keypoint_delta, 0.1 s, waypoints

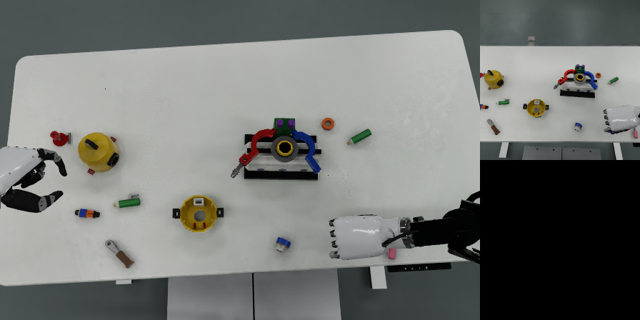R 223 913 81, -2 93 -36, -100 -1 3, 13, tips -41 131 185, -46 166 205, -49 122 151, -69 128 142, -89 134 133. L -318 740 189, 65 76 -1, 12 -9 99, 27, tips 37 97 198, 41 160 210, 44 111 155, 65 115 148, 87 119 142. Camera 959, 0 95 30, 100 0 0

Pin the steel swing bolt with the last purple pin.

R495482515468497493494494494i500500500m500500500r500500500l500500500 L528489501500499510493506491t500498500i500502500
